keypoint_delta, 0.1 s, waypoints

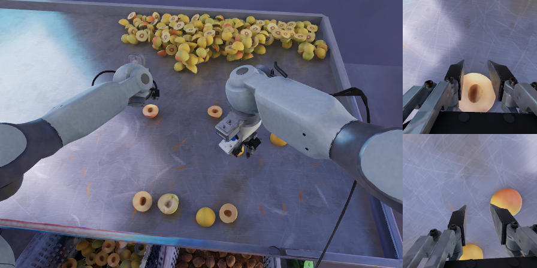R 132 710 466, 11 99 9, -69 1 73, 31. L -187 718 711, -4 81 59, 100 0 8, 30. Camera 772, 0 80 61, 100 0 0

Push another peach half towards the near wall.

R502510562507497521506496507 L500500500504500500495500499
